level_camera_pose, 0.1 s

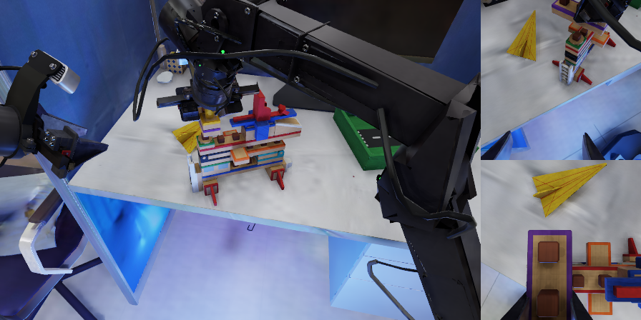R -54 335 451, -17 86 48, 95 1 31, 31. L -214 293 330, 51 62 60, 77 0 -64, 53. Camera 536, 2 71 71, 100 -3 0
R486584363483586548595501531031 L446573332551562560577500436053

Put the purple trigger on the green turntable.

R485586363484586549595501530000 L446573332551562560577500436054
